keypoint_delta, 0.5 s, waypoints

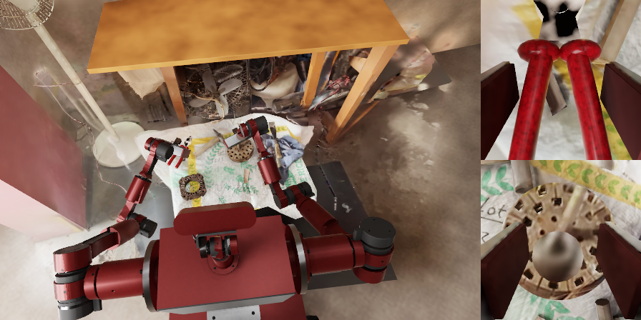R -38 1135 788, -11 89 44, 88 -12 46, 43. L -328 1173 763, 21 86 46, 91 -1 -42, 51. Camera 1256, -2 86 51, 100 3 0

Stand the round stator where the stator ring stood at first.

R500502500538496520463506481 L500500500463501517537500483
